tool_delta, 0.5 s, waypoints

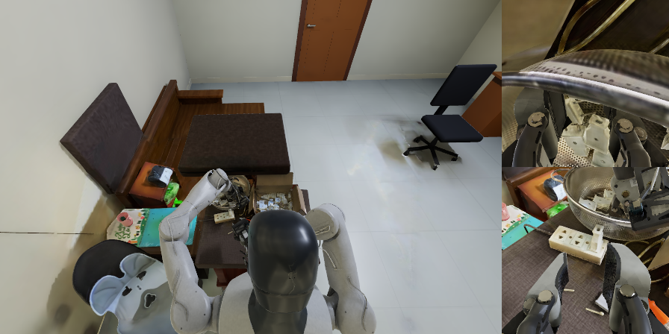R -81 946 483, -55 16 82, 82 -5 57, 31. L -73 1046 687, 45 88 14, -74 46 -48, 29. Camera 1078, -1 75 66, 100 2 0

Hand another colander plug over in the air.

R500500500500500500501 L540508355553509464475
